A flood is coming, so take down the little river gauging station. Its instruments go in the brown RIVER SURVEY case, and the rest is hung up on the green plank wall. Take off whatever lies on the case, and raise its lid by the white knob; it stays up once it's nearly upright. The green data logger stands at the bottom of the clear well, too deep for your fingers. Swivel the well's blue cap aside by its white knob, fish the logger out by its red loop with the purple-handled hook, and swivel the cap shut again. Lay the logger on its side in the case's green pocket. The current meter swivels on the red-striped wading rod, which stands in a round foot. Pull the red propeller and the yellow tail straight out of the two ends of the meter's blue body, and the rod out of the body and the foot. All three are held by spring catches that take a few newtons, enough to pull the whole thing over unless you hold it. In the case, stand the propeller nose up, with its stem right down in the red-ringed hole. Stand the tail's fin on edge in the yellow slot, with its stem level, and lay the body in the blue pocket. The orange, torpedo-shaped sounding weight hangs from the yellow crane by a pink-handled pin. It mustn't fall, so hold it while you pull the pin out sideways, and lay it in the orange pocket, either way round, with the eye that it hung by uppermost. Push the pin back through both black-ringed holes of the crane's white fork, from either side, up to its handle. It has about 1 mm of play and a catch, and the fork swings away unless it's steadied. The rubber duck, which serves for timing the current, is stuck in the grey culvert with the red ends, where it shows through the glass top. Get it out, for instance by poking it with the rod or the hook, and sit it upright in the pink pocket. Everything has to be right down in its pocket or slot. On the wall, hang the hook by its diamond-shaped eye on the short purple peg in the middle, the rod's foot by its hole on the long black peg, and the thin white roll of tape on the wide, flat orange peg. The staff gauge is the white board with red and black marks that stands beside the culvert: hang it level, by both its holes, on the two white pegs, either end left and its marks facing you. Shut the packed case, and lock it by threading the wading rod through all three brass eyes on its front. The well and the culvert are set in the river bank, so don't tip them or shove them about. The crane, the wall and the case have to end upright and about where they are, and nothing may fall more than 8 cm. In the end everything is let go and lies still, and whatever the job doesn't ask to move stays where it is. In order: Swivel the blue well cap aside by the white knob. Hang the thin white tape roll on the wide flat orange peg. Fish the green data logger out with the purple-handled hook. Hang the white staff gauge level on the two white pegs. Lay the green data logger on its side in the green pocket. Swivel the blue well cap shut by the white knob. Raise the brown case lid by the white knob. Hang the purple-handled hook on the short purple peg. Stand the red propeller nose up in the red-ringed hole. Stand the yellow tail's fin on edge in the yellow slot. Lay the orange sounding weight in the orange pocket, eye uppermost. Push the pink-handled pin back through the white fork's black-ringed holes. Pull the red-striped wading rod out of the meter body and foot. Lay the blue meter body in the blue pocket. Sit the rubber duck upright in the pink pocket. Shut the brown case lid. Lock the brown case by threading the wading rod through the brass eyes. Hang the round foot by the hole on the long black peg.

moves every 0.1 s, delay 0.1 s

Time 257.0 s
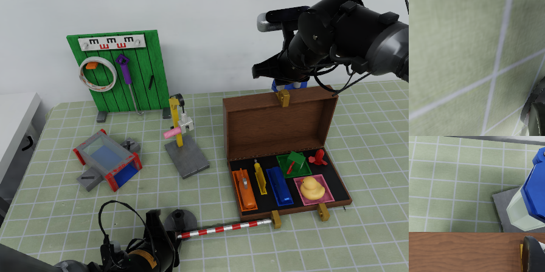C549 R535595373492584554599501514016 L478643311525572565488436575011

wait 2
R501499491
R501497483499500500490
R504497474498500500490
R505496467
R505498464497500499490
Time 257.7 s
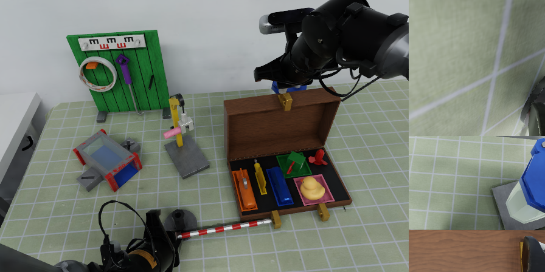C549 R536594368492584554599501513016 L478643311525572565488436575011

R505500463497500499490
R505503464
R505505463497500500490
R505508465
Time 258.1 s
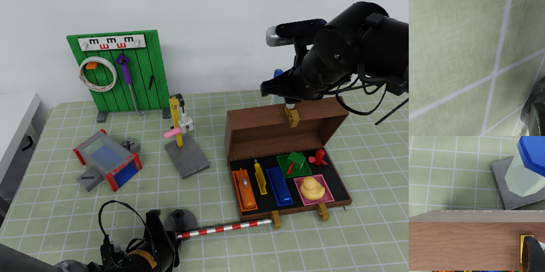C549 R538594355493586551599501513016 L478643311525572565488436575011

R505510465497499500490
R504512467
R504514468498499500490
R503515469
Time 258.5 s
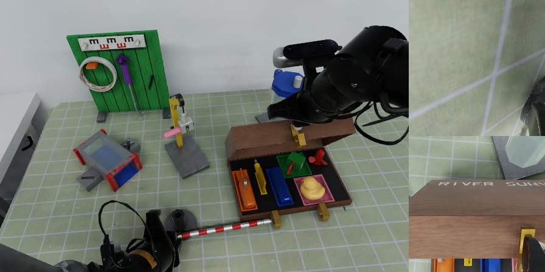C549 R539598344493587548599501513016 L478643311525572565488436575011

R503517470499499500490
R503519472499499500490
R503520474499499500490
R503521476499499500490
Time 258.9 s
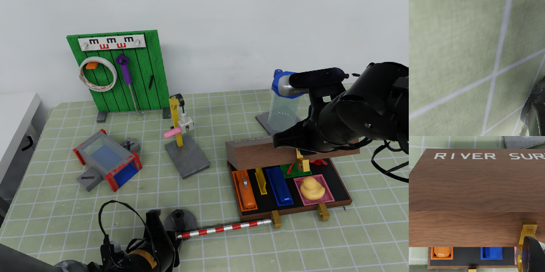C549 R540604334494589546599501513016 L478643311525572565488436575011

R503522478
R502523480499499500490
R502523481
R502525483500499500490
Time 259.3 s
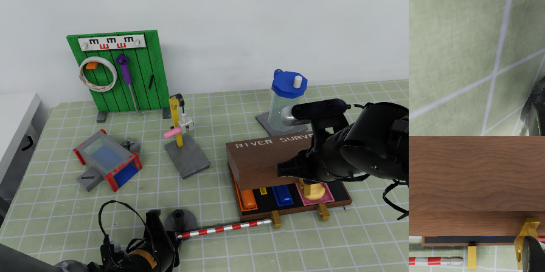C549 R541612327494590543599501512016 L478643311525572565488436575011

R502526484500499500490
R502527486
R502529487499499500490
R502530489
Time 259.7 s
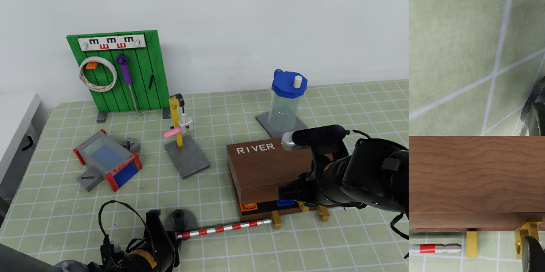C549 R542621322494590543599501512016 L478643311525572565488436575011

R501530491498499500490
R501524493
R500520495498498500490
R500511497499498500523
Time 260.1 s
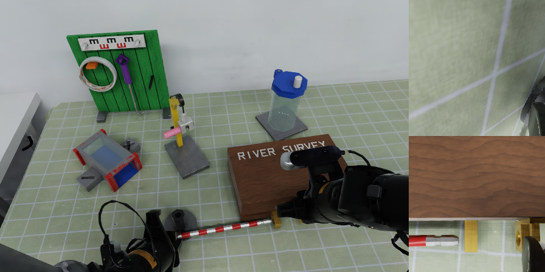C549 R542630319494591541599501512016 L478643311525572565488436575011

R499506497499498500523
R500502498500499500518
R499501498
R499501498
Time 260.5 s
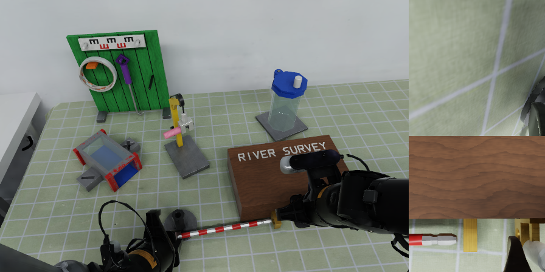C549 R543632319494591541599501512038 L478643311525572565488436575011

R499502498
hold
R499493497
R500486495
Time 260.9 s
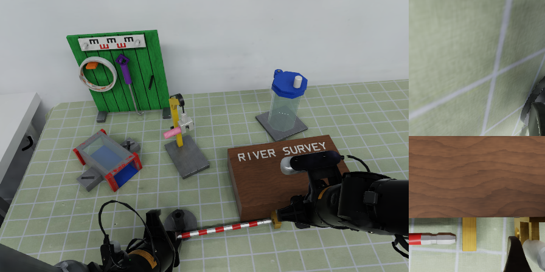C549 R543632319494591541599501512038 L478643311525572565488436575011

R500482493
R501484495
R500486496
R499486497
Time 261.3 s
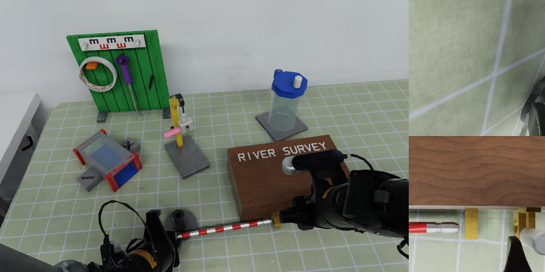C549 R543629316494591540599501513038 L478643311525572565488436575011

R499485498
R499485498
R499485498
R498486498
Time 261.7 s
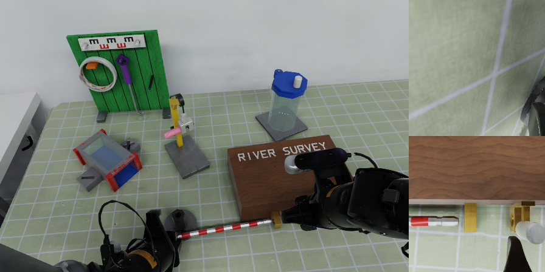C549 R543626315494591540599500513038 L478643311525572565488436575011

R498487499
R498490500
R498492501
R498493501
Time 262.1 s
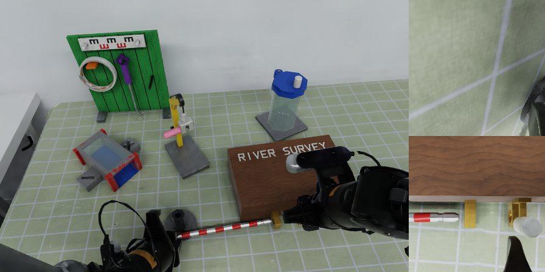C549 R543624315494591540599500513038 L478643311525572565488436575011

R497493501
R497493501
R498495501
R499497501
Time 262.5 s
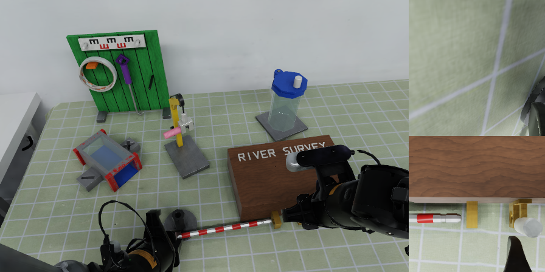C549 R543623315494591541599501513038 L478643311525572565488436575011

hold
hold
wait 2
L500501500499499501491
L501501500499499502491
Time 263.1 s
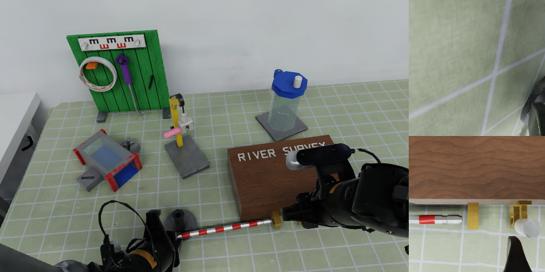C549 R543623315494591541599501513038 L478643311525572565488436575010

hold
L501501500499499502491
hold
hold
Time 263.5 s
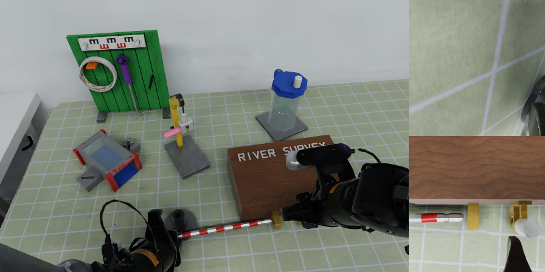C549 R543623315494591541599501513038 L479643311523573565488436576010

L501501500
hold
L502501500
L502501500
